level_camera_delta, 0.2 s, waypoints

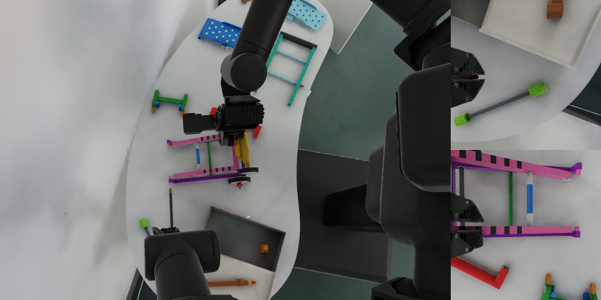R -8 856 256, -16 99 6, -9 -7 99, 12. L -148 875 -62, -14 99 -1, -99 -15 -8, 7. Camera 963, 0 97 24, 100 0 0

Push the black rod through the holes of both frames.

R500500500500500500488 L498528501500500499493
